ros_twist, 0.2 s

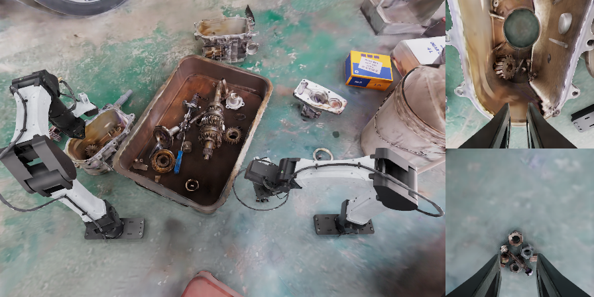R 124 -126 48, 19 11 -98, 30 -95 -5, 36. L 288 513 181, 0 0 -100, -58 -81 0, 19. Camera -170 23 928, 47 0 -88, -2 -100 0

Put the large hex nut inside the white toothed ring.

right_twist: {linear: {x: -0.001, y: -0.001, z: 0.002}, angular: {x: -0.01, y: 0.00, z: 0.00}}
right_gripper: {position: 0.036}
left_twist: {linear: {x: -0.002, y: -0.003, z: 0.009}, angular: {x: 0.00, y: -0.04, z: 0.00}}
left_gripper: {position: 0.017}
